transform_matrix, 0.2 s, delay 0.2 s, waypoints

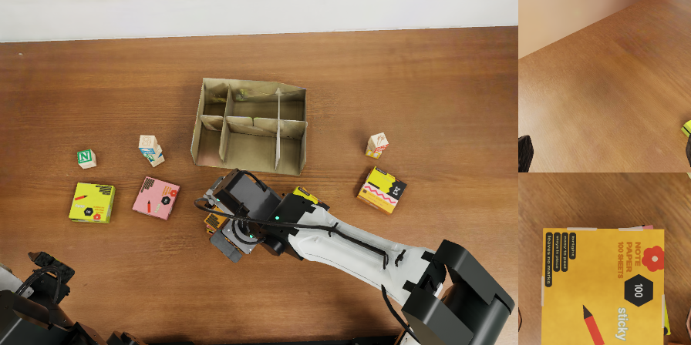R 255 62 81, 28 33 -90, 77 -64 0, 100. L 135 429 175, 52 70 -50, 80 -60 0, 100. Camera 32 33 899, 37 -2 -93, -3 -100 1
right matrix: 0.576 0.768 0.282 0.255 0.691 -0.641 0.334 0.062 0.437 0.003 -0.900 0.081; gripper: 0.100
left matrix: 0.295 0.803 0.518 0.135 0.401 -0.597 0.695 0.429 0.867 0.002 -0.498 0.175; gripper: 0.100

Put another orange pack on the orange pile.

right matrix: 0.573 0.769 0.284 0.262 0.689 -0.639 0.342 0.075 0.445 0.000 -0.896 0.067
left matrix: 0.298 0.802 0.517 0.135 0.399 -0.597 0.696 0.429 0.867 -0.001 -0.498 0.174
